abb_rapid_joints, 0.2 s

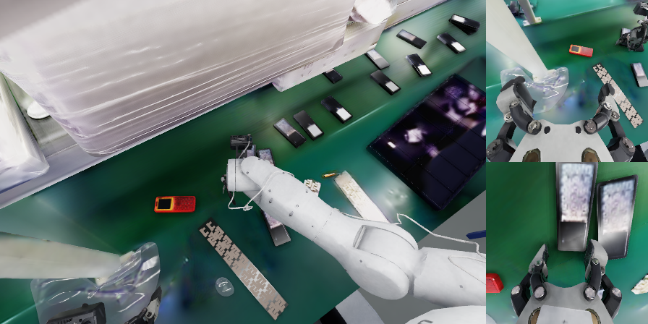R joints -47 -112 80 -47 -98 52 62, 529 -53 10, 33 -19 -93, -49 -87 0, 72. L joints 109 -79 -121 -134 51 -28 -60, 363 335 217, 80 -24 -55, -29 -96 0, 120. Camera 280 119 768, 36 -23 -91, -52 -86 1
T_ROB_R: MoveAbsJ [-47.1,-111.8,80.2,-47.5,-98.4,51.7,62.0], vmax, fine, tool0;
T_ROB_R: g_MoveTo 72.2;
T_ROB_L: MoveAbsJ [108.9,-79.0,-121.0,-134.1,51.1,-28.5,-59.8], vmax, fine, tool0;
T_ROB_L: g_MoveTo 120.2;

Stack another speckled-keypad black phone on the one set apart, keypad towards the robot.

T_ROB_R: MoveAbsJ [-45.7,-112.5,81.1,-45.2,-97.6,52.9,60.4], vmax, fine, tool0;
T_ROB_R: g_MoveTo 73.0;
